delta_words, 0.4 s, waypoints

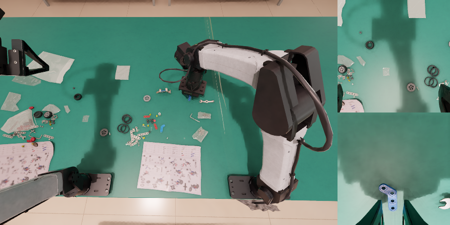R 92 535 309, 1 100 -2, 96 -1 -28, 22. L -348 242 224, 2 89 46, 100 0 -4, 98. Camera 556, -1 92 39, 100 1 0

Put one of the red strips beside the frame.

R left 23 up 33 near 14 tipaway 4 ccw 5 tipleft 2 open 2 L right 0
